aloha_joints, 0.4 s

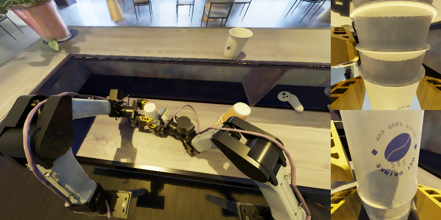R joints 48 140 67 69 -16 -1, 359 151 52, 44 89 -7, 90 -44 -1, 72. L joints 2 115 61 -18 81 -109, 361 160 102, 9 -99 -15, 100 9 -1, 68. Camera 81 50 567, 54 7 -84, 8 -100 -4
[0.038, 2.004, 1.063, -0.307, 1.417, -1.908, 0.72, 0.832, 2.449, 1.166, 1.209, -0.282, -0.016, 0.76]

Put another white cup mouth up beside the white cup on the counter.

[0.038, 2.004, 1.063, -0.305, 1.417, -1.908, 0.63, 0.833, 2.449, 1.166, 1.209, -0.282, -0.016, 0.68]
